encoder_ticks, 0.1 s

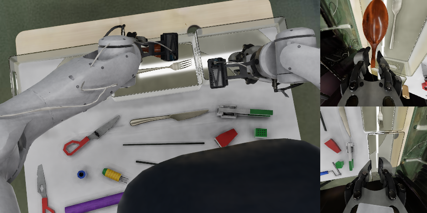R joints -10 -34 -12 -101 -47 -27 41, 411 -201 160, 21 26 -94, 98 -4 21, 18. L joints 15 -74 13 -67 57 -19 -38, 509 47 111, 38 -18 -91, -91 11 -40, 17. Camera 187 34 1117, 16 -2 -99, -15 -99 0
1935,1667,1912,897,1518,1742,2509,18,2217,1206,2201,1285,2695,1826,1615,17

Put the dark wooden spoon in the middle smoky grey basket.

1936,1679,1910,899,1513,1734,2501,18,2245,1170,2213,1345,2714,1834,1648,0
